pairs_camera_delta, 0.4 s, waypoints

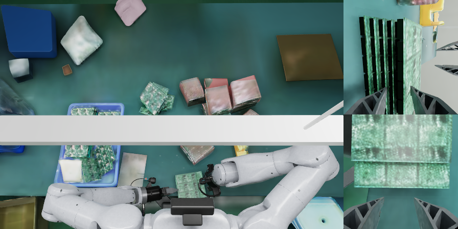R 168 326 1189, -21 39 90, -15 -92 36, 30. L 20 375 1212, 92 1 39, 36 -39 -84, 25. Camera 1311, -1 -36 -93

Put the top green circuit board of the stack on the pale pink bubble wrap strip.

R: position x=+0 y=+0 z=+0 rotation rx=+0.0 ry=+0.0 rz=+0.0 grip=-1 | L: position x=+13 y=-3 z=+1 rotation rx=+0.2 ry=+0.2 rz=-0.2 grip=-1
